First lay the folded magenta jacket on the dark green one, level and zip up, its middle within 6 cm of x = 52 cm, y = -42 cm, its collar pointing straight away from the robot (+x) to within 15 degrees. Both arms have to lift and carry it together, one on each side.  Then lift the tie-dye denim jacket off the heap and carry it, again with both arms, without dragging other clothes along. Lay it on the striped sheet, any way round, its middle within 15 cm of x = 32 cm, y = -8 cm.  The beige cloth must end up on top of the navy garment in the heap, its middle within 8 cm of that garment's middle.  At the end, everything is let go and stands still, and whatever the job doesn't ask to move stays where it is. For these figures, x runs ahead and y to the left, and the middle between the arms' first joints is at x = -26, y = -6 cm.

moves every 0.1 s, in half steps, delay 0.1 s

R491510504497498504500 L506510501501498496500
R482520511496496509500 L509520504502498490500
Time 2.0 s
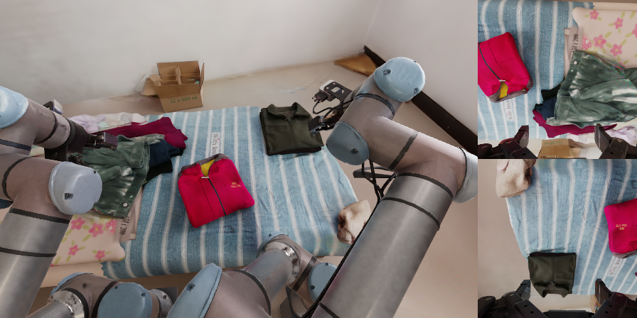C551 R563625379496587550400500492088 L397624364495587549400500491087

R461540521492492519500 L521540506504496480500
R443560530489490526500 L531558510503494472500
R419586544483484537500 L542580514505490460500
R399604552479480547500 L554600516507488452500
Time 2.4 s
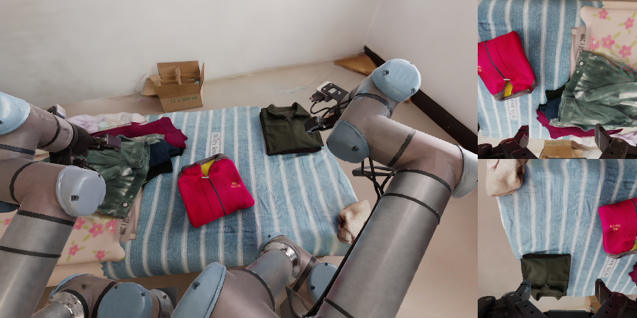C551 R559629381489587548401494489088 L399628365501586550401507490087

R381622561475476556500 L561616520509486443500
R370632565472474562500 L569628521510484437500
R363638568472474564500 L573636522511484433500
R359642569471472566500 L575640522509484430500
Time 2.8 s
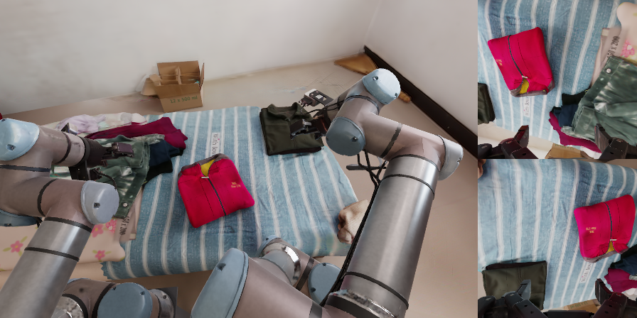C551 R546642388466586537406471482088 L406641367517583554405529485087

R359642569469472567500 L576644520509484429500
R358644571469472567500 L576648520509484429500
R361646567471474566500 L576656520509482429500
R361652566472474564500 L578662519509482429500
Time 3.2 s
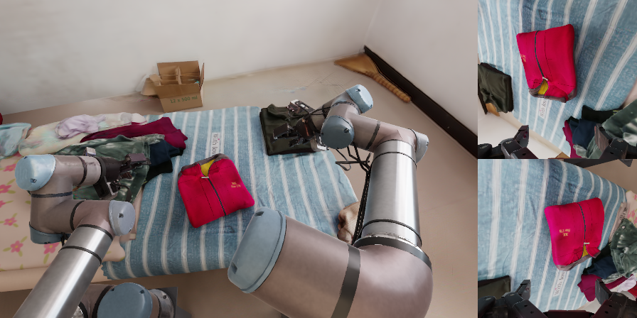C551 R530659397440577521420444476088 L415658371536572559419556481087

R369658559475476558500 L576670516508484434500
R376666554476478552500 L573674514507486440500
R395664539482482543500 L563668510507490452500
R411662528485486534500 L558666507505492462500
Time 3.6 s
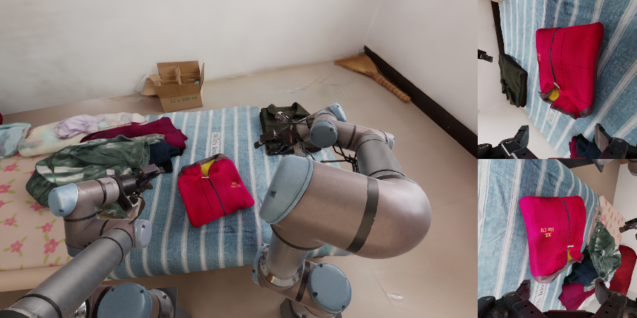C551 R514678405421561507439424476088 L424677374549559564438575478087

R434642514490492522500 L548650505503494472500
R453624503493496513500 L538634501503496482500
R470588498497498507500 L527598497502498488500
R482558497 L515562497501498494500
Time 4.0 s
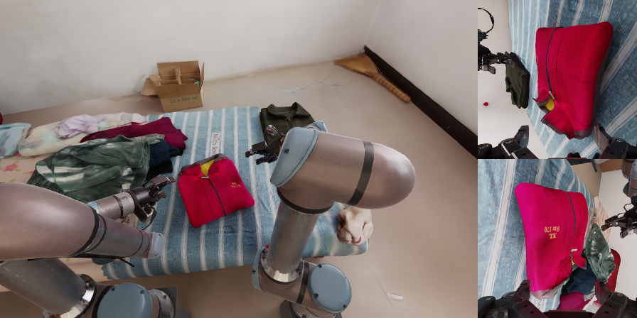C551 R505695407415552500449417478088 L429695376554551567448583478087

R490532498 L507534497
R496516499 L502516498
R498508500 L502508498
R498504500
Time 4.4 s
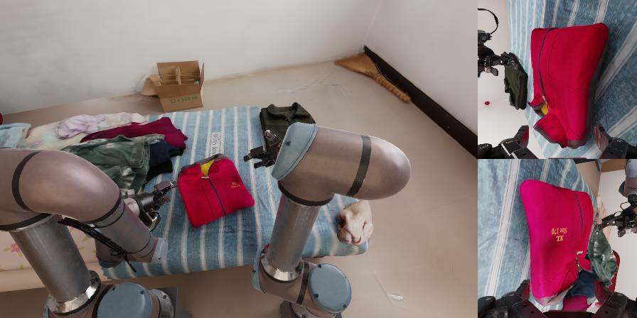C551 R504700407414551500450416478088 L431700375555550567450584478087

hold
hold
hold
hold
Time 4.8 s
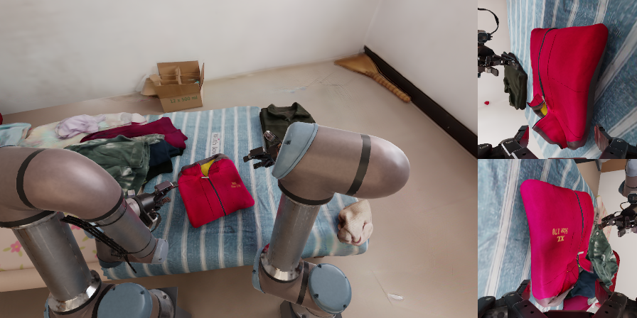C551 R503701407414551500450416478088 L431701375555550567450584478087

hold
R496512497 L502512502
R491526494 L505526505
R479552490 L512554510500502500500
R470578486 L518576514
R457592480 L529590520
R446598476500502498500 L539598522500504500500
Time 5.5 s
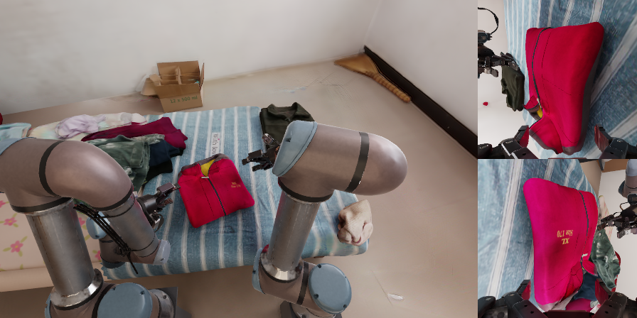C551 R501706406414551500450416478088 L432706376555550567450584478087

R440582472 L546582525
R438564472 L552566524
R446542476 L549544521
R455526479 L543528520
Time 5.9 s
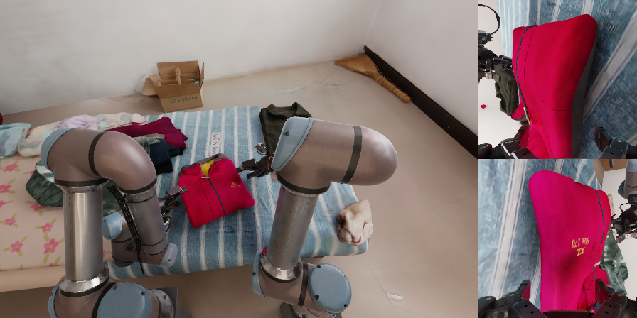C551 R495716403414552500450416478088 L437716379556550566450584478087

R468514486 L530516514
R479508490 L519508510
R489504496 L511504506
R494504497 L506502503
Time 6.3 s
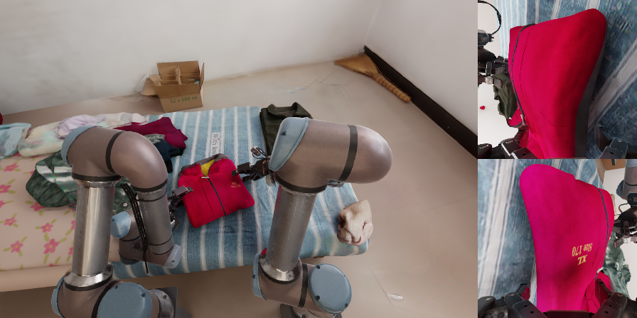C551 R490718401414552501449417478088 L441719380556550566450584479087

hold
hold
hold
hold
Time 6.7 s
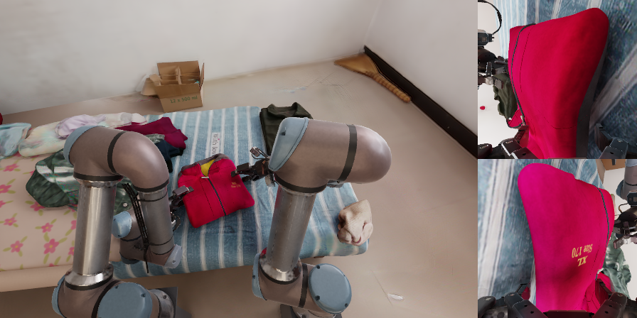C551 R490719401414552501449417478088 L442719381556550566450584479087

hold
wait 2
R500498500500500500460 L500500500500500500460
R500498500500500500460 L500500500500500500460
R500500500500500500460 L500500500500500500460
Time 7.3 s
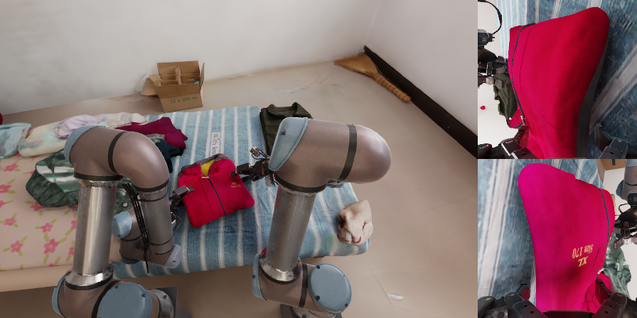C551 R490719401414552501449416478087 L442719381556550566450584479087

hold
R500500502500500500460 L502500500500500500460
R500500500500500500460 L502500500500500500460
R500500500500500500460 L502498500500500500460
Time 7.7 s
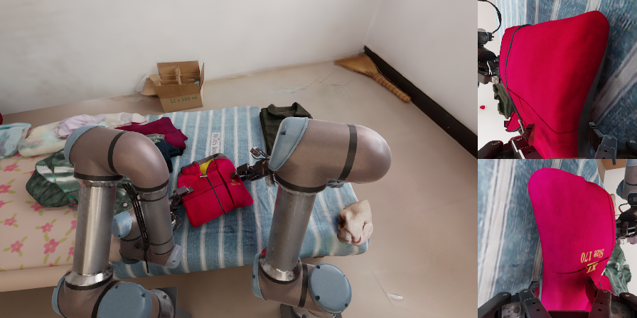C551 R490719401414552501449417478065 L442719381556550566450584479073

R498500500498500502460 L502498498500500500460
L504498499
L504498499
L504498499
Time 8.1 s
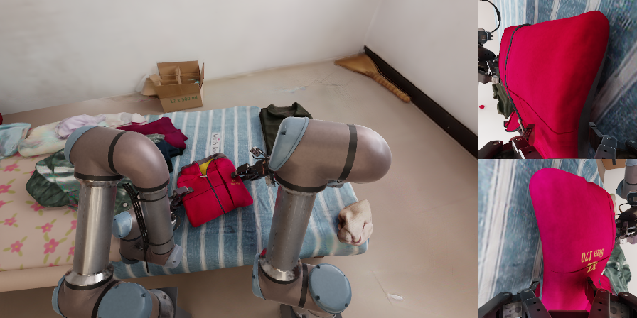C551 R490719401414552501449416479064 L442719381555551566450584478073

L504498499
L504498499
L504498499
L504498499
R502488502 L507486503
R505474505 L511474506
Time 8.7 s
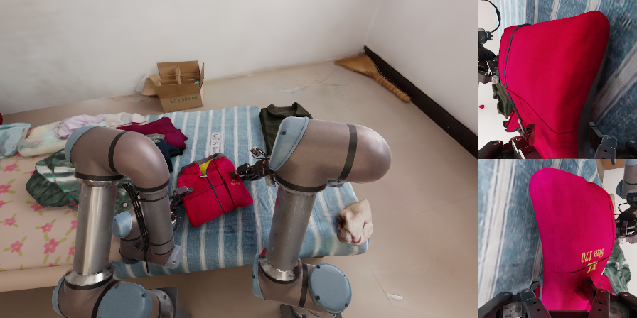C551 R490719401414552500450416479063 L442719381555551566449584478073

R514450511 L518448514500504498490
R521428516 L525426519
R530398522500502500490 L534398527
R537376529 L543374532
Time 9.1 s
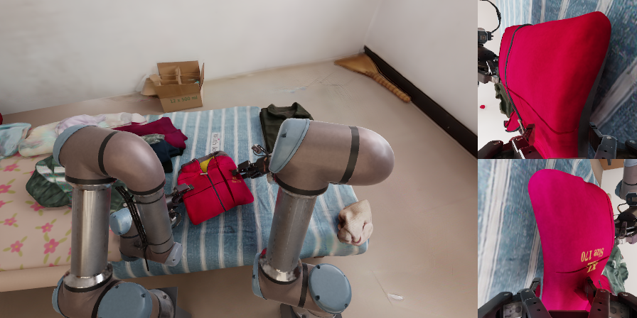C551 R492714402414551500450416479063 L443715382555551566450584478073

R555352543502504500490 L558352550500506500490
R569336554502506500490 L572336562500508500490
R597342571502510500490 L596340587500510500490
R618354585500512500490 L615350605500512500490
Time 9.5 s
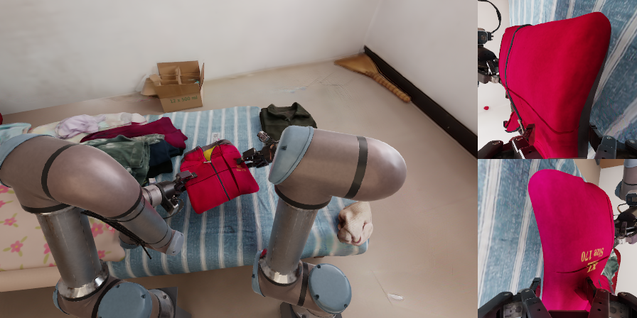C551 R498698407414551502449416480063 L449699388557551565449584479073

R640388602500514500490 L635384625500514498490
R654418612500514500490 L651414638500516498490
R665448621500516500490 L661444648502518498490
R670472626500516500490 L668466656500518498490
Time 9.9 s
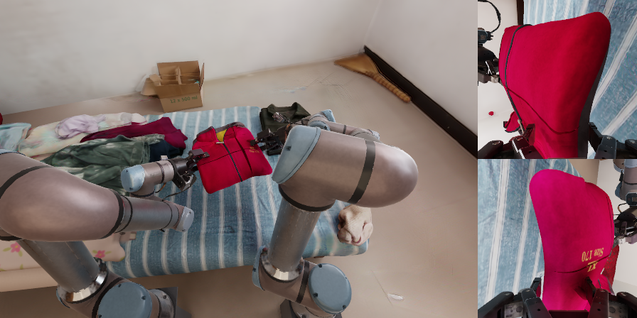C551 R514684419414551507448416482062 L463684403560551562448584482073

R674486626500518500490 L672482658500520500490
R675494629500518500490 L674490659500520500490
R675498629500518500490 L676494659500520500490
R673500628500518500490 L676496659500520500490
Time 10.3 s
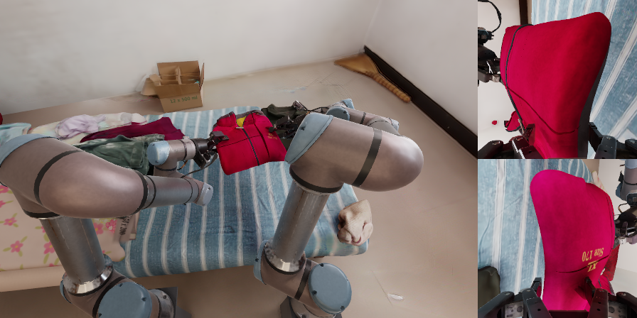C551 R535681435415551513447416486061 L483682422564551557447584485073

R673500628500516500490 L676498659500520500490
R673500628498516500490 L676498659500520498490
R671500628498516500490 L676498657500520498490
R669502628498518500490 L676498655500520498490
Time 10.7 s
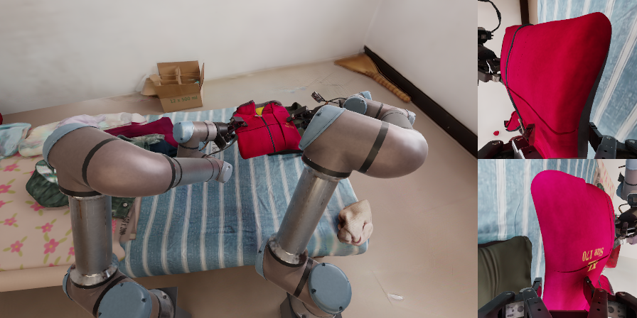C551 R556681450417552519446416490059 L503682442568551552446584489073

R661514620500516500490 L668510648500518500490
R650524614500516500490 L659522638500516500490
R626544597500512502490 L635540615500514500490
R605560581500510502490 L617556593500512500490
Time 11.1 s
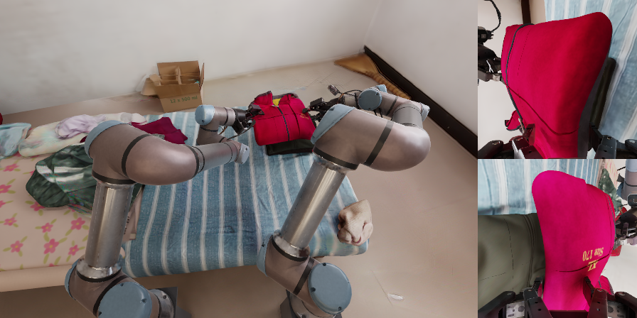C551 R576682465418552525445417494059 L522683460572551548446584493073

R578566561500506502490 L589564568500508498490
R555568545 L566566547500506498490
R535560531 L548558527
R521550520 L535548517
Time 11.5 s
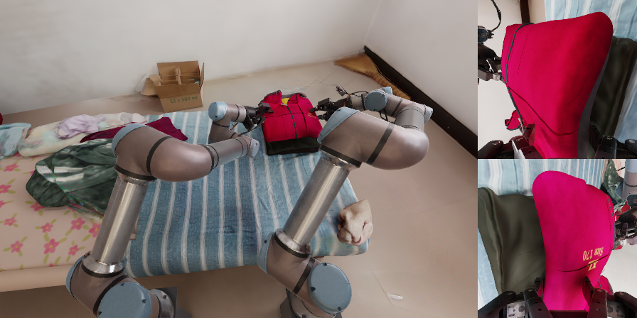C551 R587690473419551528445416496058 L533690471573551545445584495073

R514542515 L527538509
R508536512 L524532504
R505526507 L518522501
R501518506 L517514497
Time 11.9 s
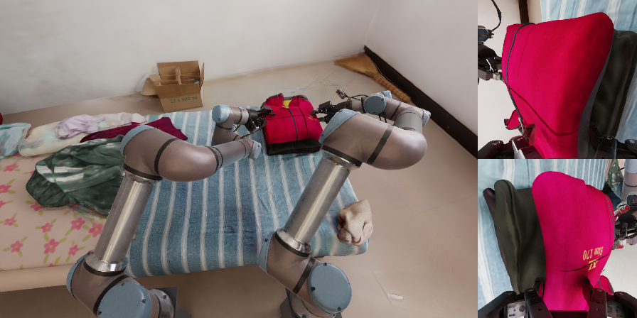C551 R589695475419551528445416496057 L535696473574550545446584495073

R499510504 L513508496
R498506502 L513504494
R496504501 L511500494
R496502501 L511500494
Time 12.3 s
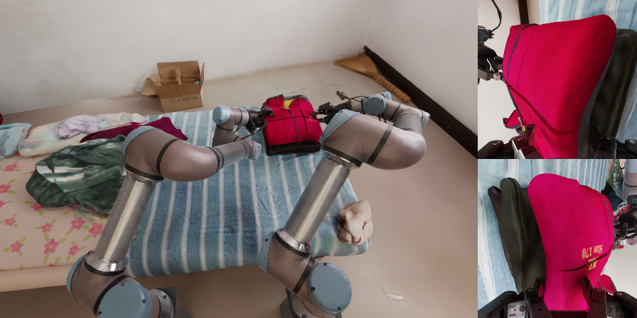C551 R590697476419551528445416496057 L536697473574550545446584495073

R496502501 L511498494
R496502501 L511498494
R496500501500500500531 L511498494500502500515
R496500501500500500531 L511498494500502500515
R496500501500500500531 L509498494500502500515
R496500499498500500531 L509498494500502500515
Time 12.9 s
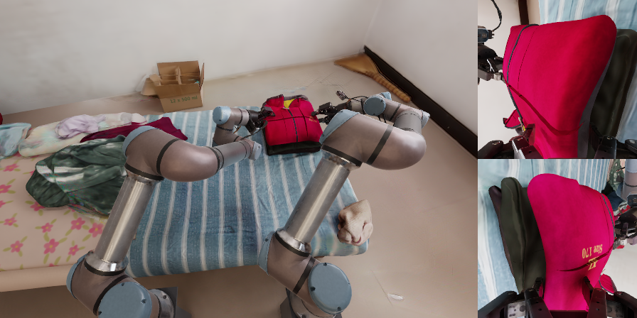C551 R590697476419551528445416496060 L536697473574550545446584495074

R507494497500500500523 L491492492500502500511
R522488494500500500508 L473486491
R543472490 L443472481
R564458486 L418458472
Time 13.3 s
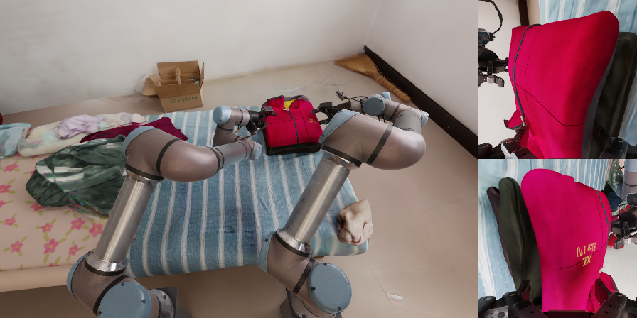C551 R590697475419551528446416496087 L536697472574550544446584496087

R570428473494504499500 L385438460498500502500
R571404460490506498500 L359422451
R543372443482512497500 L337404439495496505500
R517340432478518496500 L322392430493494507500
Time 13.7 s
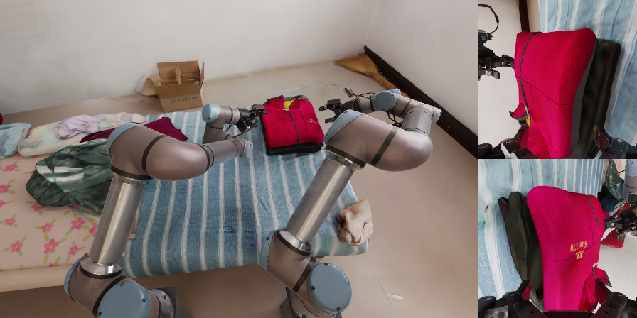C551 R597690473419552528446416499087 L523690468574551544445584495087

R470334423472522495500 L315382422490494508500
R432340418468526496500 L310378419488492508500
R389366420464528495500 L306382417488492508500
R355390426463528493500 L300388416486492508500
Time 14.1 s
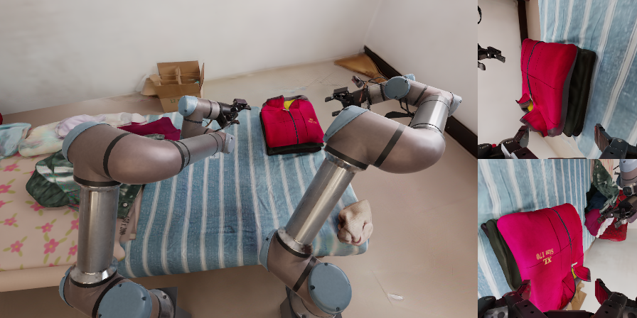C551 R596671464422556528445418512087 L502677460571555544443582491087

R327422435463528493500 L294402414486492510500
R311448444465528493500 L290414416486494510500
R302468450467526494500 L284430415488494510500
R297482456467526494500 L280444416488494508500
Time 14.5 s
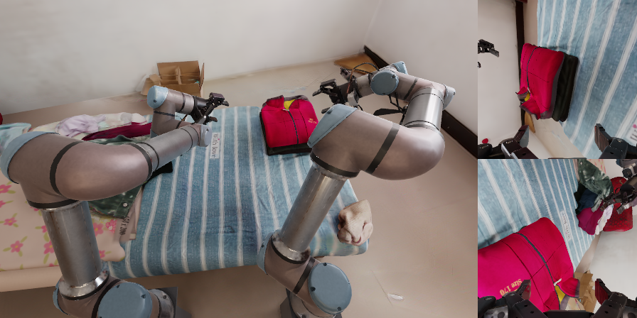C551 R576660456427563528445423531087 L477664450567560543440579485087

R294490459468526496500 L275462417488494508500
R292496459466526496500 L273474419488492508500
R292498461466526496500 L271486420488492508500
R290498460466526496500 L271492420488492508500
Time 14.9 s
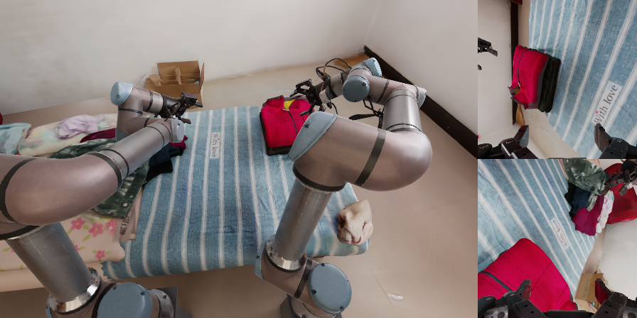C551 R552659451432568526448429548087 L450659441564564542438575479087

R290498460467526494500 L269496420488494508500
R290498460467526494500 L268498422488494508500
R292498461467526494500 L268500422490494508500
R292498461467526494500 L270498422490494508500
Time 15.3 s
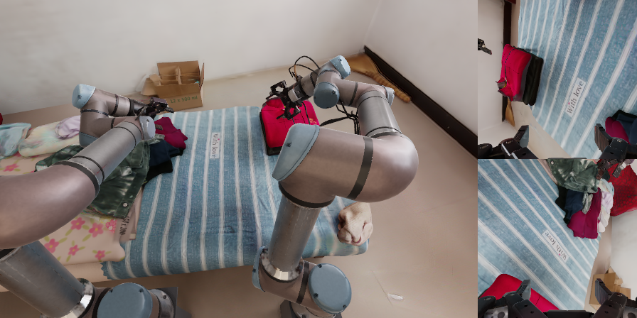C551 R526659447436573523452439563087 L422659432560569540436572474087

R292498461467526494500 L270496422491494506500
R292498461467526494500 L270496422491494506500
R290498460466526496500 L270496422491494506500
R289498462466526496500 L270496424490494508500
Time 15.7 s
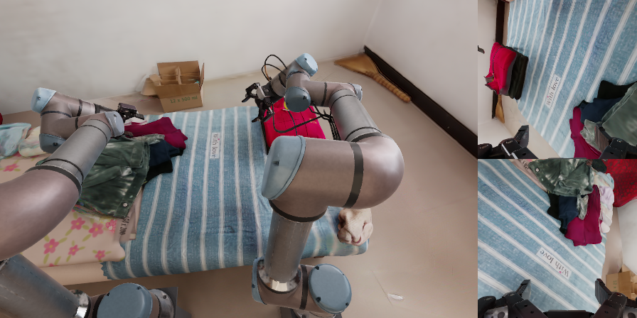C551 R501659442440578518459450576087 L394659423557572539434569469087

R291498465468526496500 L270500424488494508500
R291498465467526494500 L268500424488492508500
R291498465467526494500 L268500424488492508500
R289498462467526494500 L268500422488492508500
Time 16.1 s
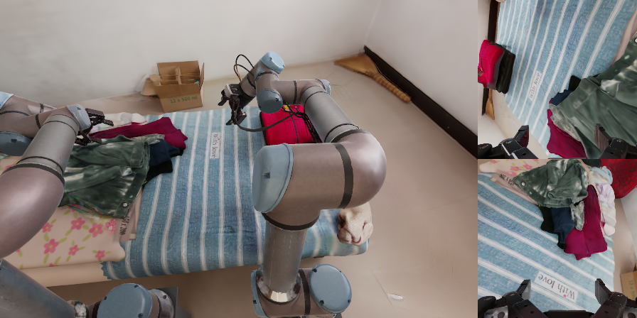C551 R476659438443581513467462586087 L367658414553576537433565464087

R289498462467526494500 L268502422488494508500
R289500462468526496500 L268502422488494508500
R289500462468526496500 L268502422488494508500
R289500462468526496500 L268502422488494508500
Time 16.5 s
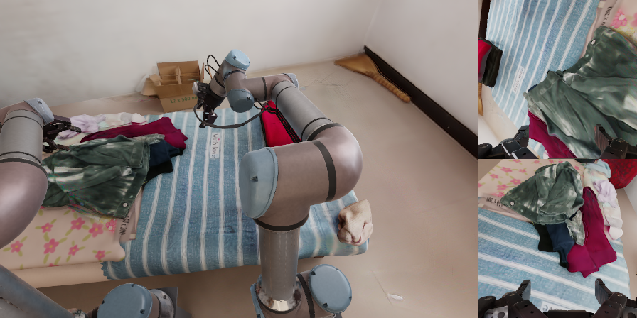C551 R451659433446584508476476594087 L339659406550579535432561459087

R289506464469524494500 L268506424488494508500
R289512466469524494500 L268510424488494508500
R292526471472520495500 L274538433490494508500
R293540477474520495500 L281566442491494506500
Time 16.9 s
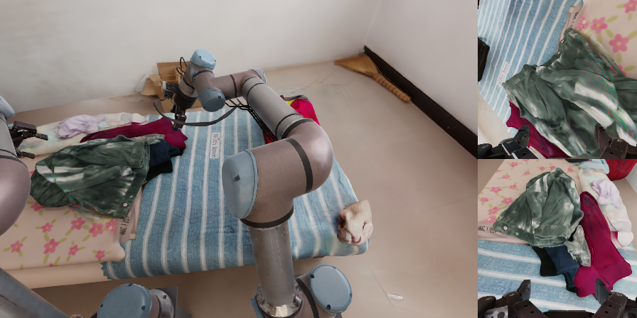C551 R426660429448586502485489598087 L311659397546583533431556455087

R307558486480516496500 L308606460491494506500
R320572495484512497500 L333638477491494506500
R349578502490508498500 L373650492493496505500
R373580507494504499500 L406652505495496503500
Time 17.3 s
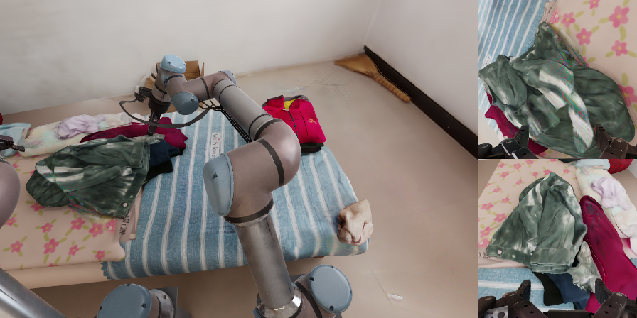C551 R402666428450587498492498600087 L287670392543585531430553451087

R400572510 L433632508
R423562510 L453612510498498502500
R448542508 L470578509
R468526506 L483550505
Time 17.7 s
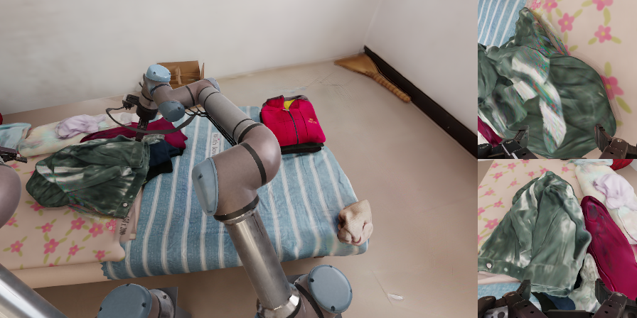C551 R389675428450587497494500600087 L278686393541586530430551449087

R483514505 L491528502
R491508502 L496514501
R496504501 L498508500
L498504500
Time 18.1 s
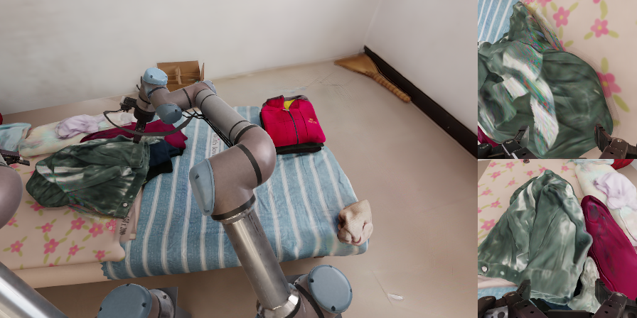C551 R387677429450587496494500600087 L276690393541586530430551449087

hold
hold
hold
hold
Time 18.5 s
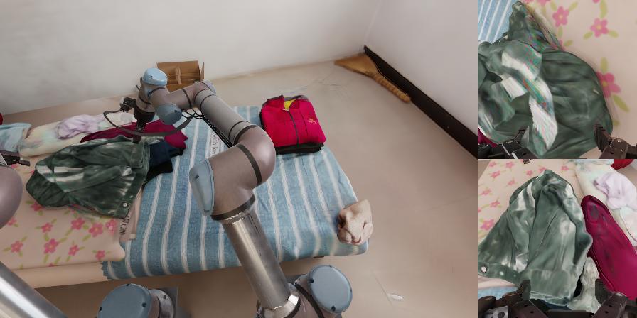C551 R386677429450587497494500600087 L276691393541586529430551449087

hold
hold
R494512501500500500463 L504512503500498500462
R488524500500500500463 L507526505500498502462
R476544499500498500463 L513546508500494502462
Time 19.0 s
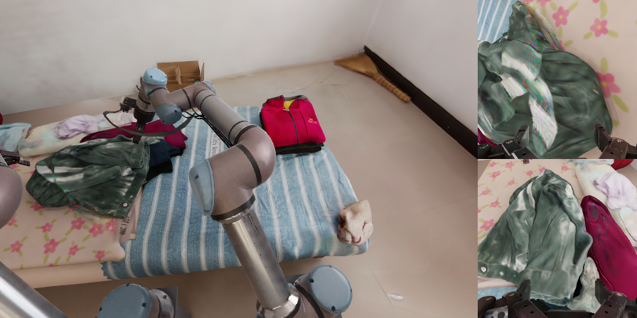C551 R386678429450587497494500600087 L276691393541586529431551449087

R467560500 L520564512500494502490
R467558500500498500479 L520558514500494502478
R472552499500498500494 L518552512500494502493
R478542500 L515540509
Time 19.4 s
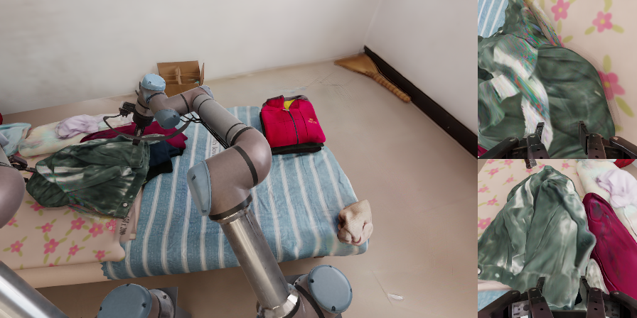C551 R383683429450587496493500600050 L278698394540587530432550447049

R482532499 L511530508
R488522500 L507518505
R492512500 L506510503
R496506499 L506506503
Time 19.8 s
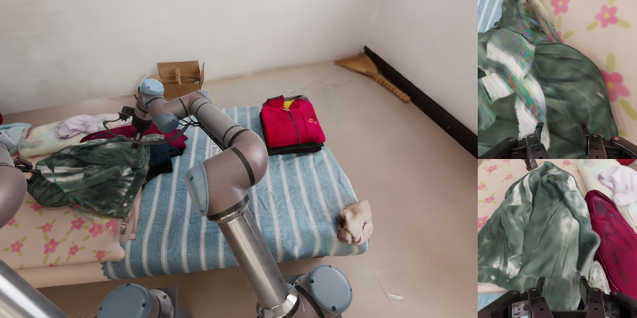C551 R381688429450587496492500600050 L279702395539587531432550446050

L506506503
L506504501
L506504501
L506504501
L506504501
L506504501
L506504501
R500502500500500500460 L506504501500500498460
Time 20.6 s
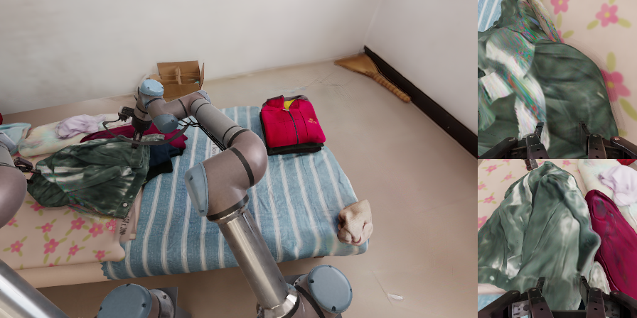C551 R380688429450587496492500600050 L279702395538587531432549446050

R500502500500500500460 L506506501500500498460
R500502500500500500460 L506506501500500498460
L506506501
R500502500500500500465 L504506499498500500464
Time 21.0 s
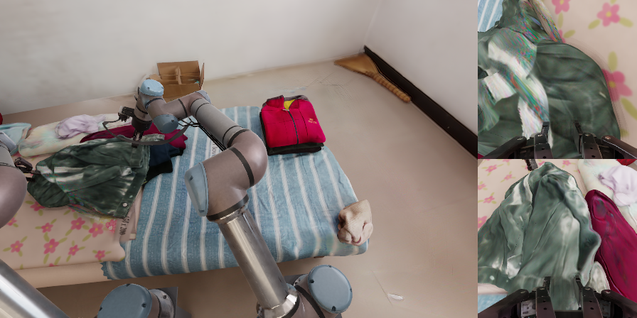C551 R380688429450587496492500600028 L279701395539587532432550446027

R502502502500500500478 L504504499498500500480
R502502502500500500479 L502504498498500500488
R502502502500500500479 L502504498498500500488
L502504498498500500488
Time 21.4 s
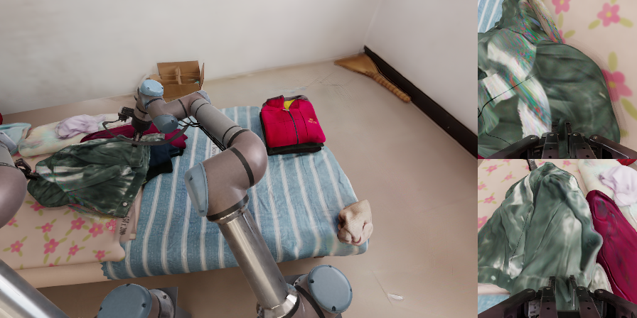C551 R380688429450587496492500600021 L279701395539587531432550446011

L502504498
L502504498
L502504498
R502488500 L505492497
R504476499 L507478497
R507450497 L509452494
R509424494 L512428492
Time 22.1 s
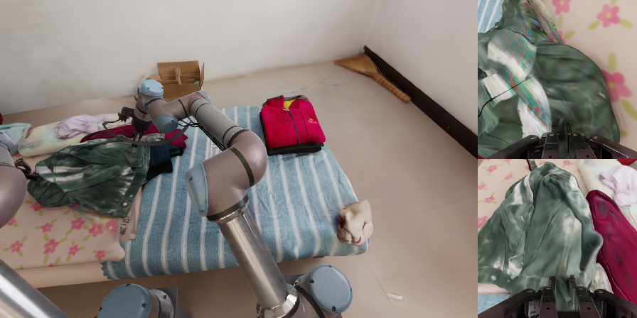C551 R380688428450587496492500600021 L279701395539587531433550445011

R512386492 L514392492
R514360490 L516368491
R519330487 L519336487
R523304486 L521312486
